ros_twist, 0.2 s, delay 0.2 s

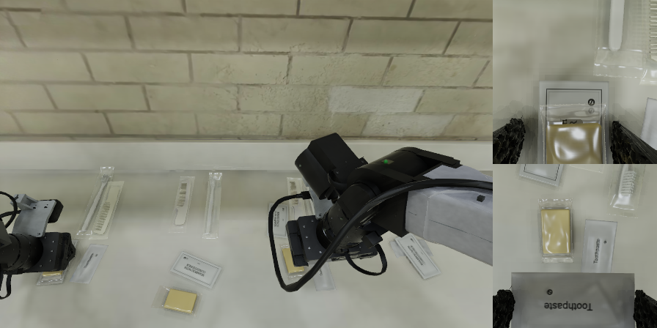R 251 -114 106, 26 2 -97, 11 -99 1, 82. L 299 394 14, 47 2 -88, 5 -100 1, 59. Camera 3 33 548, 73 -4 -69, -3 -100 3

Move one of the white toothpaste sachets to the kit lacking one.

right_twist: {linear: {x: 0.030, y: 0.109, z: -0.006}, angular: {x: -0.01, y: -0.08, z: -0.02}}
right_gripper: {position: 0.075}
left_twist: {linear: {x: 0.001, y: 0.000, z: 0.041}, angular: {x: 0.00, y: 0.00, z: 0.00}}
left_gripper: {position: 0.060}
